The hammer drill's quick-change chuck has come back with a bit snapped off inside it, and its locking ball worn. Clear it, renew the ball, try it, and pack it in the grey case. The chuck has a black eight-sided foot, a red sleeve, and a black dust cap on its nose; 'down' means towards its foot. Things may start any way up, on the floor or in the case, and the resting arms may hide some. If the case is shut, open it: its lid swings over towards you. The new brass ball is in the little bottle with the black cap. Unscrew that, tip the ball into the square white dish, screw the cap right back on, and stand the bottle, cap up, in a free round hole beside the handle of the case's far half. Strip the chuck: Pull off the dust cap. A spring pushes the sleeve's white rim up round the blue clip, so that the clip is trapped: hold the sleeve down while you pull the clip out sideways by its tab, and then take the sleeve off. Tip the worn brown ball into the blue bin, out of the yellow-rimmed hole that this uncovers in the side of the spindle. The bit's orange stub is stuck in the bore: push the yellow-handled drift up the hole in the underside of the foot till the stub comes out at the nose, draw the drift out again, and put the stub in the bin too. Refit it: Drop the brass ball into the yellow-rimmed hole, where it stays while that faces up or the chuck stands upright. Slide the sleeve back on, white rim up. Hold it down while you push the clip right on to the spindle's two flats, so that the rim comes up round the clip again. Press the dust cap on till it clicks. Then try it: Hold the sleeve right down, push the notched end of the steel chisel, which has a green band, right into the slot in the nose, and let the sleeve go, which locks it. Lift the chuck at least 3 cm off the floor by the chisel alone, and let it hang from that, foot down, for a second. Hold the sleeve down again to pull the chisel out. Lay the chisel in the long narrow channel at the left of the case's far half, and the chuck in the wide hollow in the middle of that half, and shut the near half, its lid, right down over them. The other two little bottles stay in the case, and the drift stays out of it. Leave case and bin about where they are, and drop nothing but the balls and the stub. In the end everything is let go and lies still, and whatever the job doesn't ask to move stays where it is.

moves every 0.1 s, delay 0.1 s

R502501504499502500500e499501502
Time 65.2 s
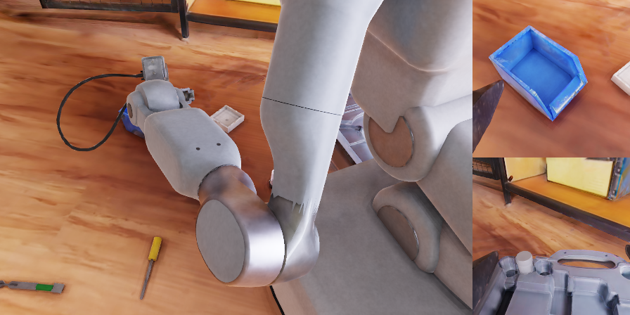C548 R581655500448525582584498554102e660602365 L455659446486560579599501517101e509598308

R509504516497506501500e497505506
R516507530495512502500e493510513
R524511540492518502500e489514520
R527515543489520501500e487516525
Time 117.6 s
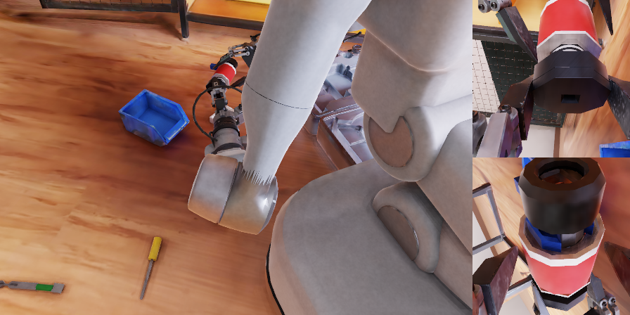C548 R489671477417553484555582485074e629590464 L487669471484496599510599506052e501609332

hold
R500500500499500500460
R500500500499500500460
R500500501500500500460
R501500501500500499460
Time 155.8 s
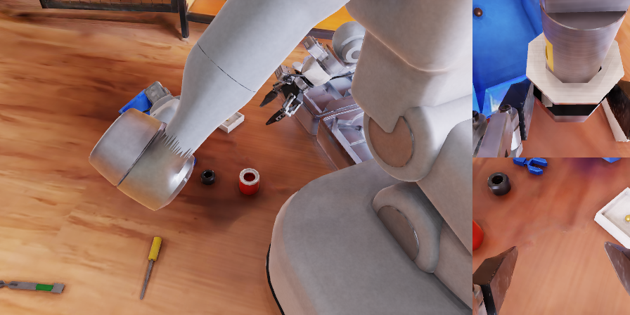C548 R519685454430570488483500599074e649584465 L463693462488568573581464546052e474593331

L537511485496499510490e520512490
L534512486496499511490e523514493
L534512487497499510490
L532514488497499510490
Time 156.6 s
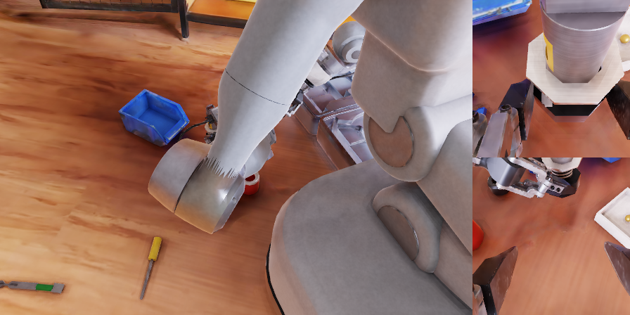C548 R519685454430570488483500599074e649584465 L486703454467567567586492550052e489603330

L506514496499499504490
L509516496498500503490
L506513496498500503490
L503509498
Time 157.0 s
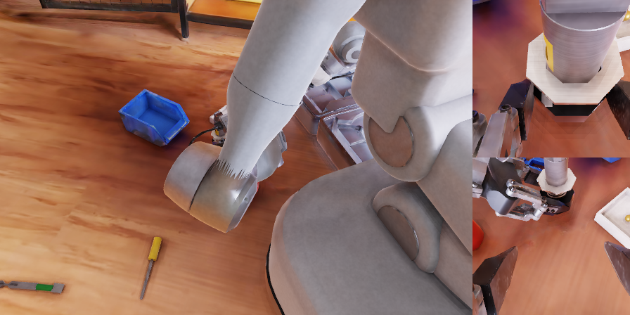C548 R519685454430570488483500599074e649584465 L489708453464567565586497551052e494606332

L503507498
L503507498500500502490
L504507498499500503490
L504507497
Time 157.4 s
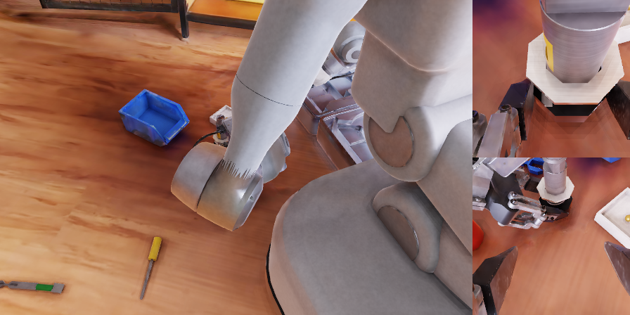C548 R519685454430570488483500599074e649584465 L490711452462566565586499552052e496607334

L503506498
L501503499
hold
hold
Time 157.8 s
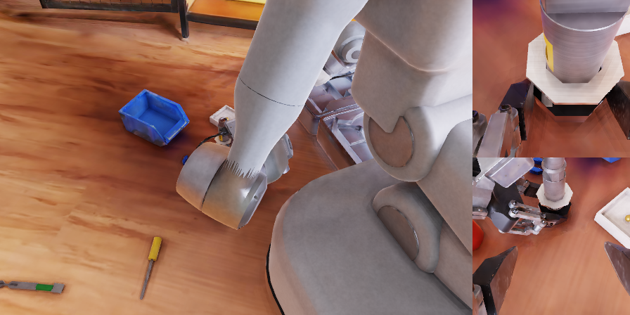C548 R519685454430570488483500599074e649584465 L491713452461566564586500552052e497608335

hold
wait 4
L500500499500500501519
L500500499500500501519
L501501499500500500516
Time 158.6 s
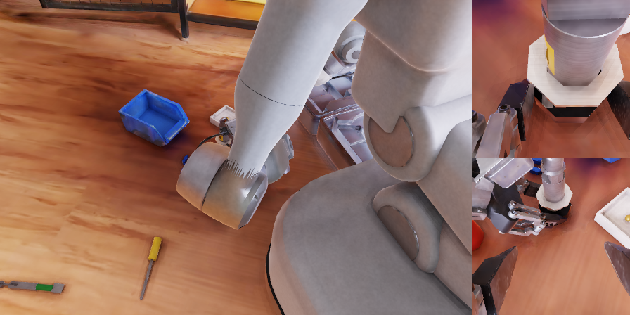C548 R519685454430570488483500599074e649584465 L491712452461565565586501551059e497608335

L501502498499500500506
L501502498
L501502498
L501502498
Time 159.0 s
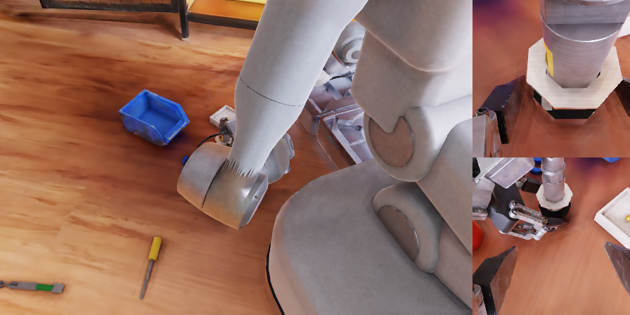C548 R519685454430570488483500599074e649584465 L491712452460565564586501551070e497607333

L501502498
L507492488
L512482479
L516477474
L512484483
L502490480498504497500
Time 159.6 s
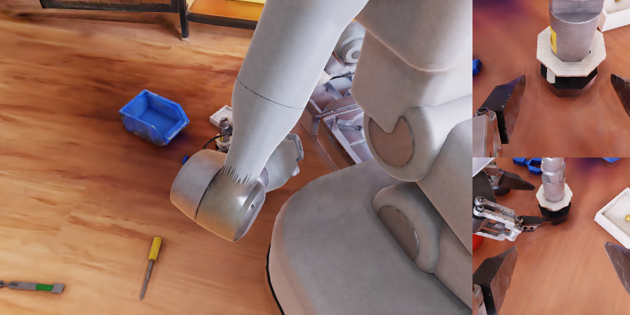C548 R519685454430570488483500599074e649584465 L495706445460566564586502552070e495604327

L492491471496508496500
L485490465495509497500
L493492478496506498500
L493493478496506498500
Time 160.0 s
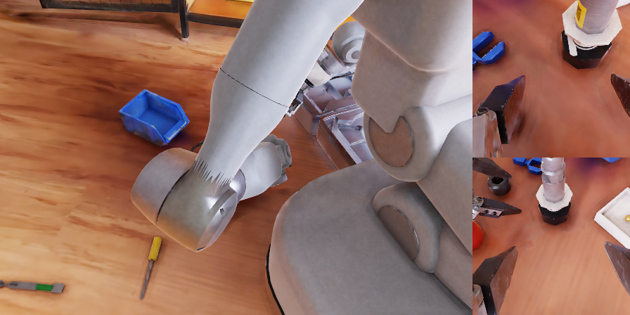C548 R519685454430570488483500599074e649584465 L492703434469571564590501543070e485595319

L490492472496508497500e478471483
L483493465494508498500e475465482
L490495477496505498500
L490495479497505498500
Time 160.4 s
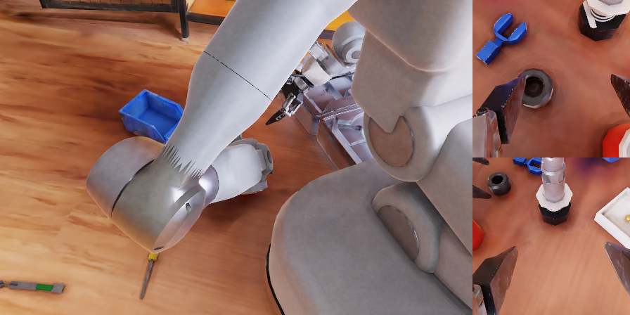C548 R519685454430570488483500599074e649584465 L488700423479576561595500533070e475582314

L487496472495507497500
L480496466494508499500
L487496478496505499500
L488498478497505499500
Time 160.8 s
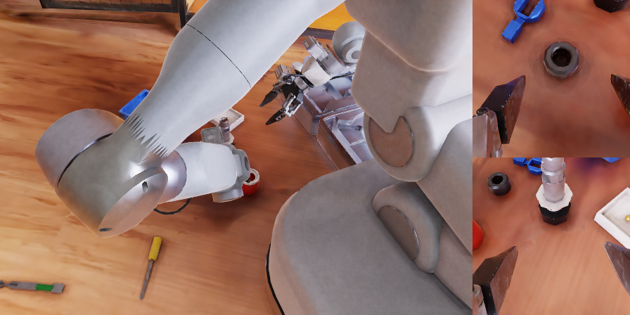C548 R519685454430570488483500599074e649584465 L482699412487581557597499524070e467570312

L485498474496507498500
L478499467494508499500
L483499478496505500500
R493506498500504501500 L483501478496504500500
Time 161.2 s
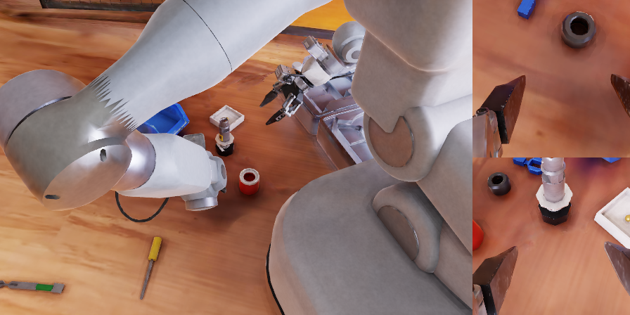C548 R519685454430570488483500599074e648586464 L477698402494584554599498514070e460560313

R487513496500508502500 L482501473496506499500
R484516491500509503500 L474502467494507500500
R490511494500506502500 L481502477496504500500
R491511495499506502500 L482502477496504501500
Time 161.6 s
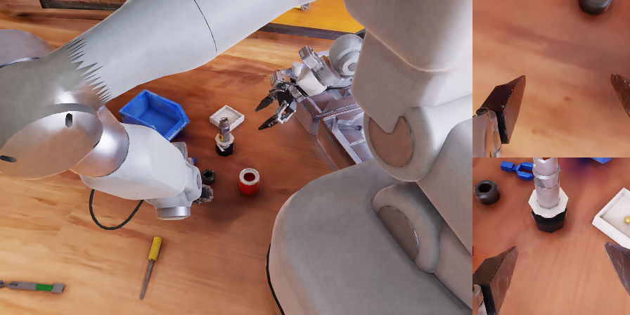C548 R515690453427568495493499600074e646590461 L471699393499587550600497507070e456553315

R487513497500508503500 L482502471495506500500
R485517493500508503500 L476503466494507501500
R490512494499506502500 L482502476496504501500e497490500
R491512496500506501500 L484503476497504501500
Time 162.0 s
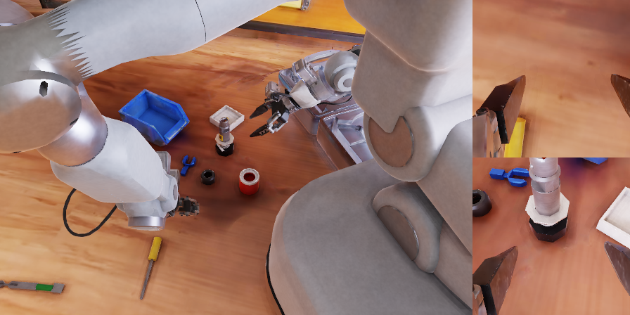C548 R509695451424565503503499600074e642597455 L464699382503590544600498499070e453547317

R487514498500508502500 L481503473496505501500
R485515493499508503500 L476504468494505502500
R491512496500506502500 L482502477496504501500
R493511497500505501500 L487502480497503501500
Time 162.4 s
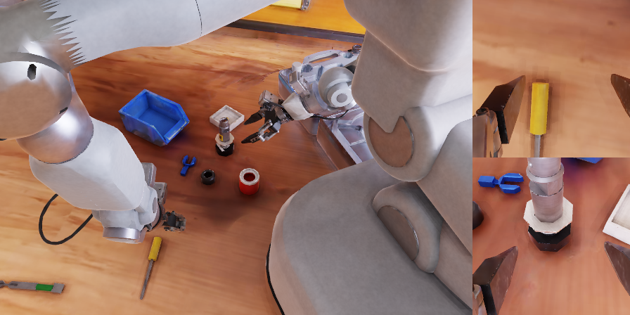C548 R505699450423563510513499599074e638601450 L458700374505592539600498493070e453544318

R492509498500505501500 L487503481497503502500
R492508497500505501500 L488503482497503502500
R494507498500504501500 L490502485
R495506498500503501500 L492501488498501501500
